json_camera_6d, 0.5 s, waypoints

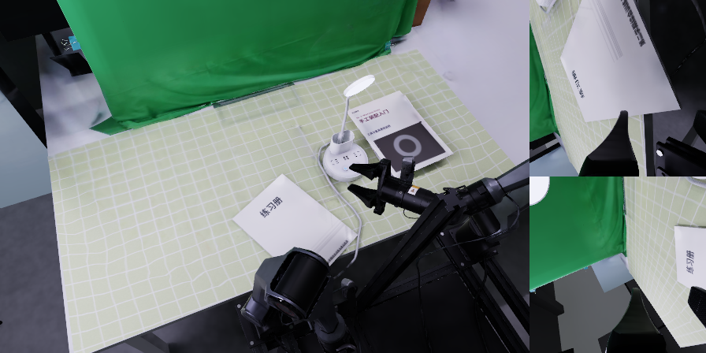R 217 3 960, -77 -31 55, 6 83 56, 53. L 107 278 1008, -18 -26 95, 14 95 29, 70. Camera 1040, 0 -51 -86
{"right": {"position": [0.217, 0.003, 0.960], "rotation": [0.630, -0.463, 0.624, 0.060, 0.830, 0.555], "gripper": 0.053}, "left": {"position": [0.107, 0.278, 1.008], "rotation": [0.972, -0.188, 0.138, 0.142, 0.947, 0.287], "gripper": 0.070}}

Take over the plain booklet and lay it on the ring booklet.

{"right": {"position": [0.212, 0.007, 0.957], "rotation": [0.622, -0.468, 0.627, 0.070, 0.831, 0.551], "gripper": 0.052}, "left": {"position": [0.108, 0.283, 1.022], "rotation": [0.977, -0.178, 0.120, 0.116, 0.908, 0.403], "gripper": 0.070}}
